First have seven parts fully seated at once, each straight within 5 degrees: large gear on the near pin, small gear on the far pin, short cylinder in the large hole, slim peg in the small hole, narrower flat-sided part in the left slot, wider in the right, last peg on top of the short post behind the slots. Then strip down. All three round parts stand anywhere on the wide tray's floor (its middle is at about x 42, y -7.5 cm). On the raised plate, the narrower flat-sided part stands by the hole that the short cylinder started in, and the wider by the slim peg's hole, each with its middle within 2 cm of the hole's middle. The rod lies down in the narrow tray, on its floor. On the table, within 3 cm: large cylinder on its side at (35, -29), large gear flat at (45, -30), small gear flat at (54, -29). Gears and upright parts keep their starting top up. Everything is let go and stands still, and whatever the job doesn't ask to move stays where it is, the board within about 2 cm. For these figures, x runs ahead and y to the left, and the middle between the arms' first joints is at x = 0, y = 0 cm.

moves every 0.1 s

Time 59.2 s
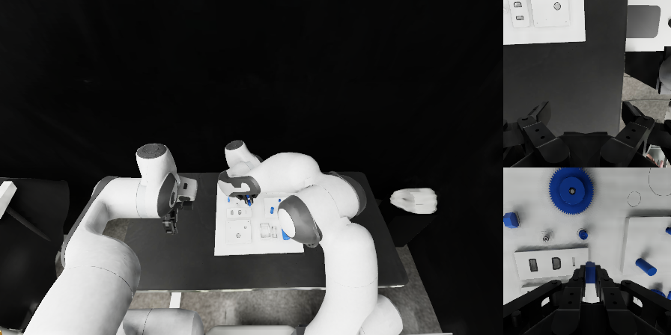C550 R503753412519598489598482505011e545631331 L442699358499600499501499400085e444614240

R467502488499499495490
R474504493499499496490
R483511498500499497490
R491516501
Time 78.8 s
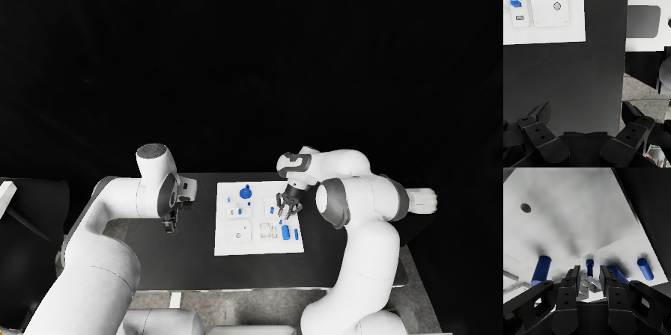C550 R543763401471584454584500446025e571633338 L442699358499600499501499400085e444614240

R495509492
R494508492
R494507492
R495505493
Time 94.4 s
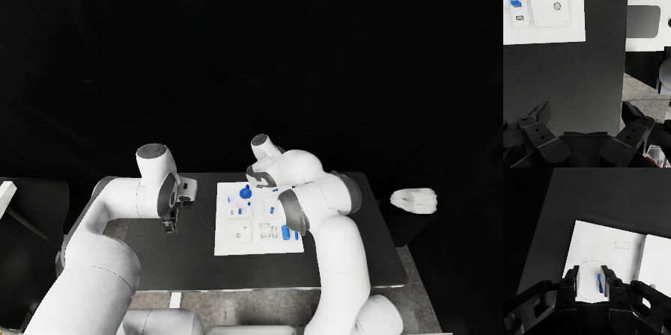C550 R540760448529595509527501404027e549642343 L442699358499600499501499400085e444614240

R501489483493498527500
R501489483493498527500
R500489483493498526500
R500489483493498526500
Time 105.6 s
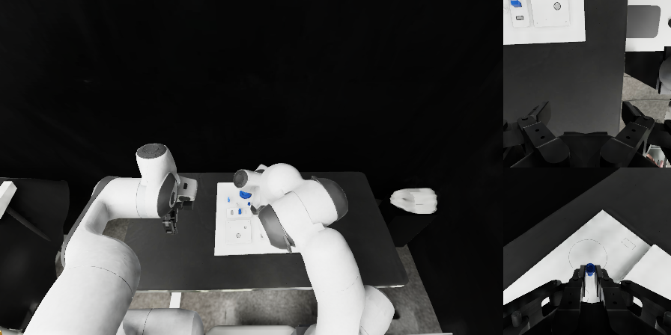C550 R531762439543579544574498433011e534636331 L442699358499600499501499400085e444614240

R501503503504501501490
R499502503504501502490
R498502504504501502490
R498500505504501502490
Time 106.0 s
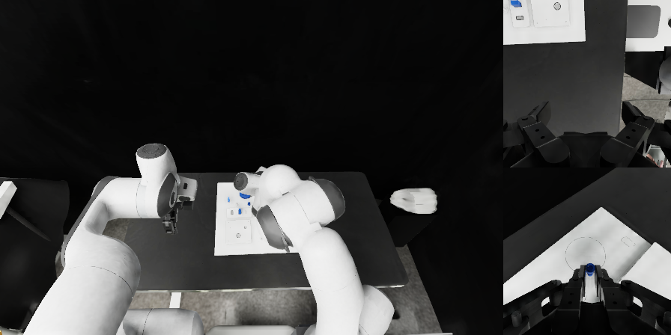C550 R532765438543578544574497433011e533637331 L442699358499600499501499400085e444614240

R498498505504501502490
R497496506504501502490
R497495506505502502490
R497494506505502502490
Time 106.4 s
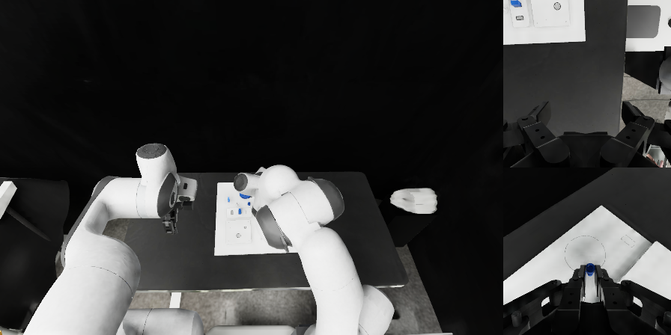C550 R532765438543578544574497433011e533638331 L442699358499600499501499400085e444614240

R497494506504502502490
R498495504503501502490
R498497503
hold
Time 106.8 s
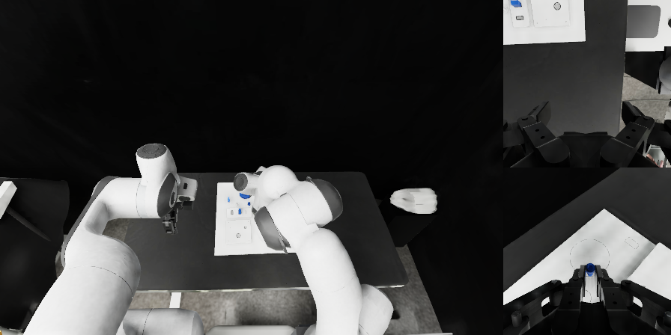C550 R531764440543578547573500432011e532638331 L442699358499600499501499400085e444614240

hold
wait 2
R500502499
R500503500
R500504500
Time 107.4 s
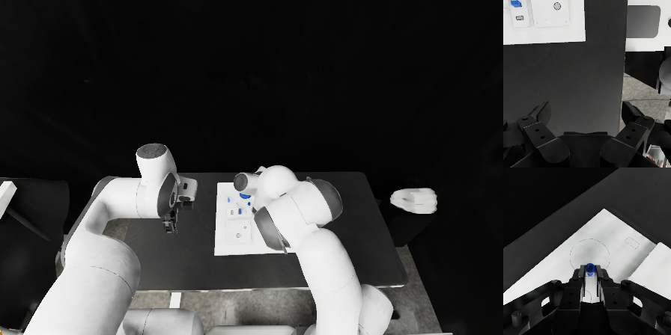C550 R531764440542578547573501432011e532638331 L442699358499600499501499400085e444614240

R500505501
R500504501
R500504501
R500503501
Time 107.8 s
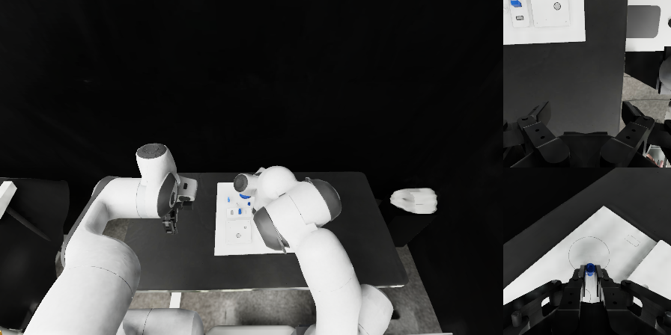C550 R531765439542578546573500432011e531639331 L442699358499600499501499400085e444614240

R500502501
R500502501
R501503500
R501503500
R501503500
R501503500
R500503500
R500503500
R500503499
R500503499
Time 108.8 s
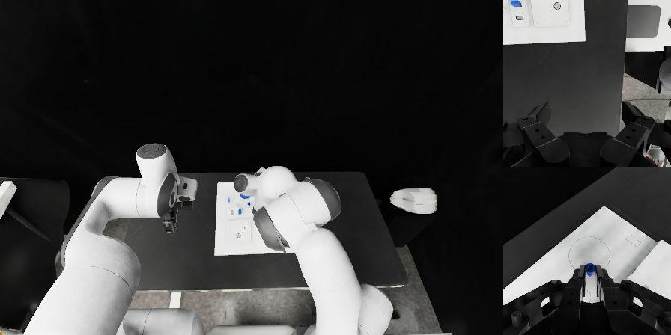C550 R531766439542578547573501432011e531639331 L442699358499600499501499400085e444614240

R500503499
R500503499
R500503499
R500503499500500500520
R500503499500500500520
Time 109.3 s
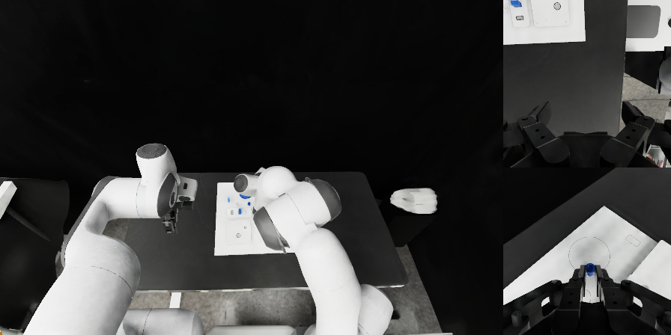C550 R531766439542578547573501432016e531639331 L442699358499600499501499400085e444614240

R499500498500500500520
R498495498500500500511
R496485497
R493477496
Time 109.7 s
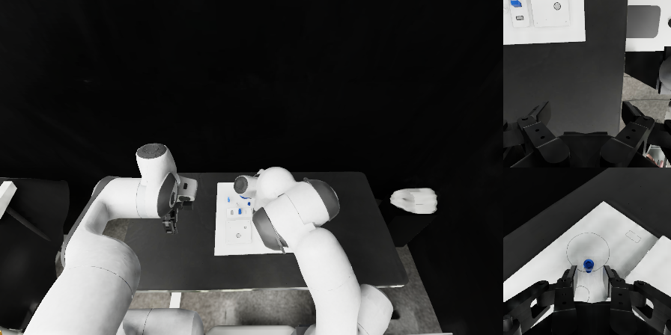C550 R530768439542578546573500432032e531639332 L442699358499600499501499400085e444614240

R491470492
R490465488
R494464488498499501500
R499466487496497501500
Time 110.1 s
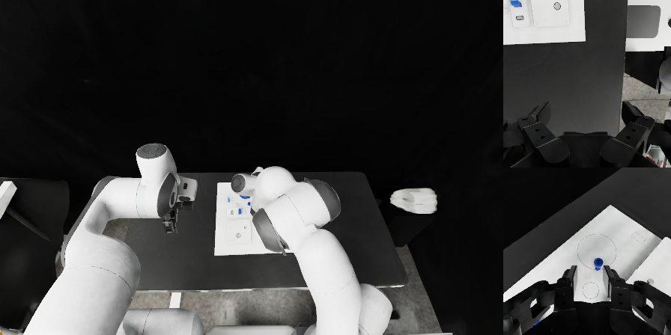C550 R527763439541577548575503433032e531637330 L442699358499600499501499400085e444614240

R504471488491493502500
R507476488487489503500
R507480490483486505500
R507483492482483507500
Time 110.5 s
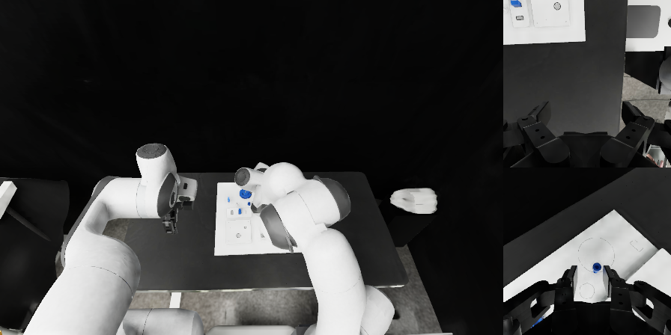C550 R528760439537581545580497440032e535634330 L442699358499600499501499400085e444614240

R506484493482482509500
R505484493482481509500
R503485492482481509500
R501484493482480508500
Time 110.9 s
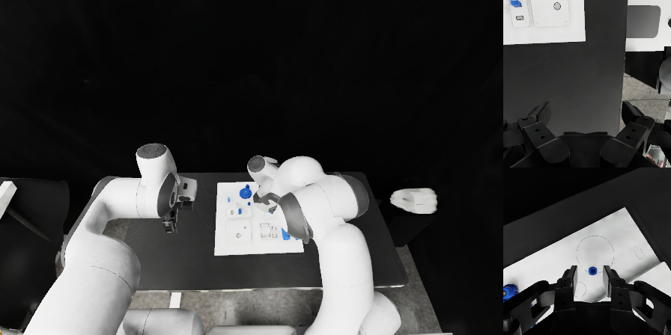C550 R530760440523591534590493458032e547633334 L442699358499600499501499400085e444614240

R500484495483480508500
R501483496483480507500
R501483498483480507500
R501485499482480507500
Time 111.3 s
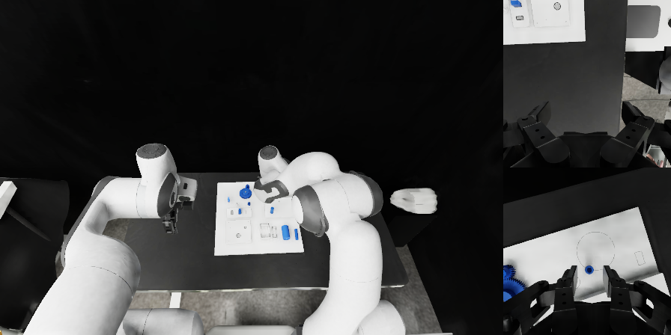C550 R532759440512597522597493477032e556633337 L442699358499600499501499400085e444614240

R500488500482479507500
R498492502482479508500
R496497503485481508500
R495500503487484507500
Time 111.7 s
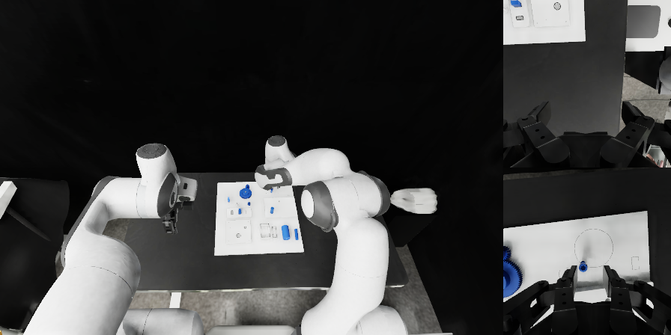C550 R534759440506600508600495495032e562635340 L442699358499600499501499400085e444614240

R493500502490488506500
R492499501493491505500
R491498500495494505500
R491496498496495504500
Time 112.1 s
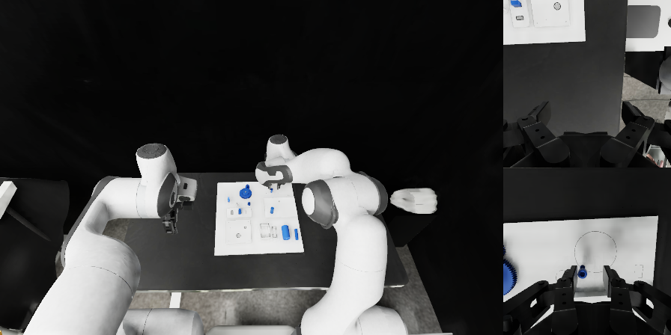C550 R534763441504600503600496501032e563639343 L442699358499600499501499400085e444614240

R492493497496496504500
R493490497497496504500
R493487497497496504500
R493486497497496504500
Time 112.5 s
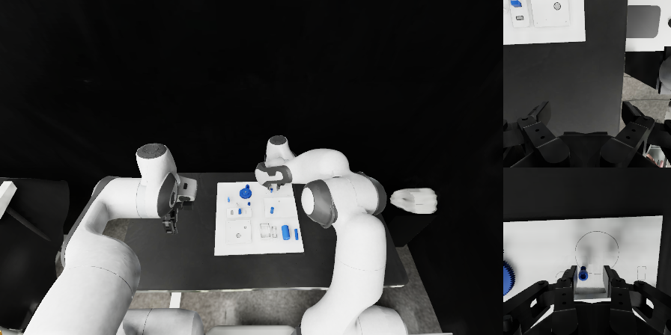C550 R534764441504600502600496501032e563640344 L442699358499600499501499400085e444614240

R493486497497496504500
R493486497497497504500
R495487498498497503500
R498490498
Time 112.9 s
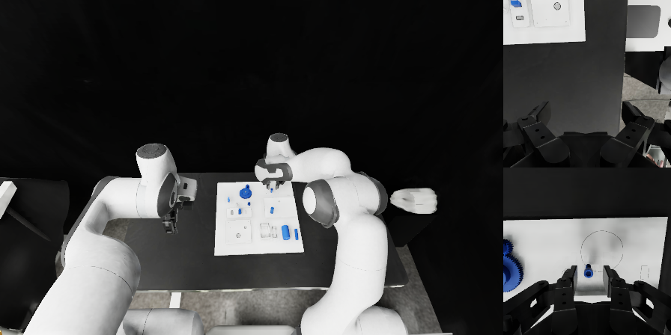C550 R532762441500600500600500504032e564640344 L442699358499600499501499400085e444614240

R500493497
R501496496
R501497496
R500498496
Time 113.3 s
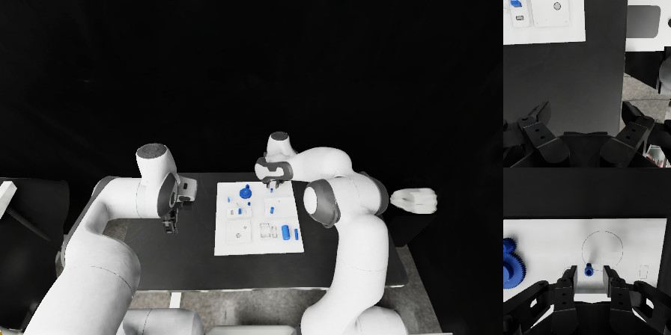C550 R532761442500600500600500505032e564639343 L442699358499600499501499400085e444614240

R500499496
R500500496
R500500497
R500500498
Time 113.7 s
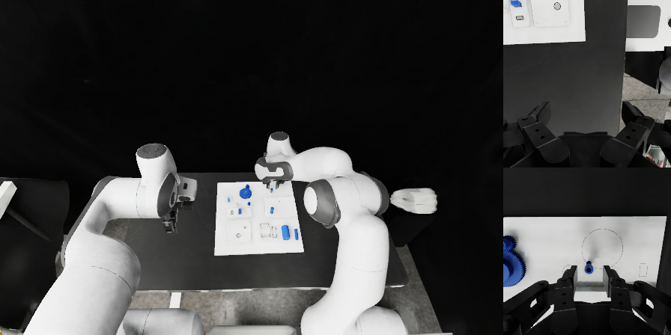C550 R532761441500600499600500505032e564639343 L442699358499600499501499400085e444614240

hold
hold
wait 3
R500505501
R500508501
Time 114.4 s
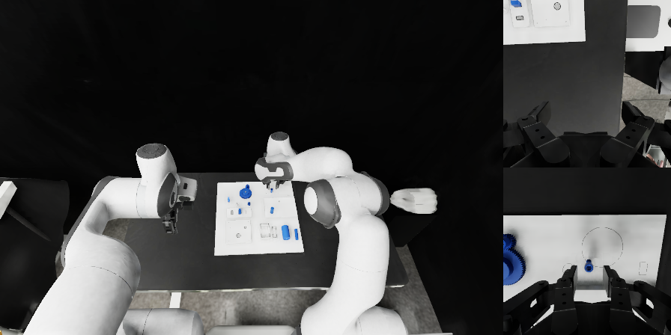C550 R532761440500600499600500505032e564639343 L442699358499600499501499400085e444614240

R500511501
R500511503
R500511504
R499512505
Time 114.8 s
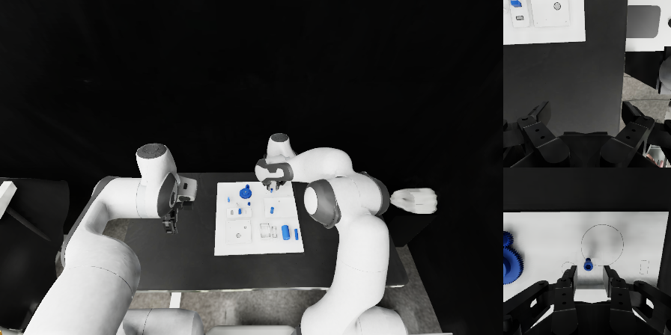C550 R533762439500600499600500505032e564639343 L442699358499600499501499400085e444614240

R499513505
R498515506
R498514506
R498512507
